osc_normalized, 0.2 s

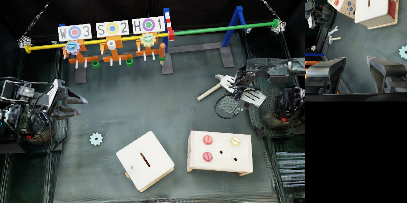R 17 -297 116, -15 -5 -99, -68 -72 14, 40. L -10 243 251, -7 -78 -62, -43 58 -69, 38. Camera -309 23 1003, 37 -1 -93, -6 -100 -2

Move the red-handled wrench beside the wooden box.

[0.103, -0.014, -0.051, -0.128, -0.182, -0.020, -0.28, 0.000, 0.000, 0.000, 0.000, 0.000, 0.000, -0.21]
